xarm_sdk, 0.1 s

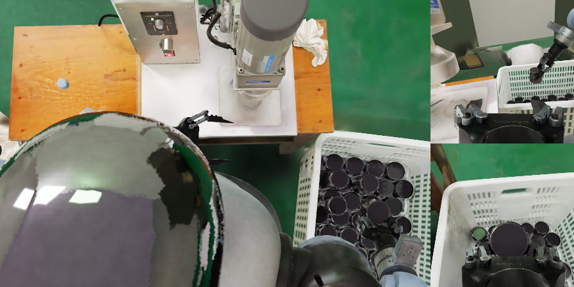R 144 -459 372, 58 -1 -81, -3 -100 0, 63. L 218 -57 542, 19 -91 -36, -98 -14 -15, 83. Camera 63 -55 1461, 15 3 -99, 20 -98 0
right.set_servo_cartesian([143.8, -458.9, 372.5, -179.7, -35.4, -1.9])
right.set_gripper_position(516)
left.set_servo_cartesian([217.7, -57.4, 541.7, -157.1, -67.1, -102.9])
left.set_gripper_position(685)

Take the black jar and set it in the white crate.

right.set_servo_cartesian([142.0, -480.8, 344.0, -179.7, -34.4, -3.4])
right.set_gripper_position(369)
left.set_servo_cartesian([220.5, -44.5, 543.6, -159.3, -67.8, -98.4])
left.set_gripper_position(693)
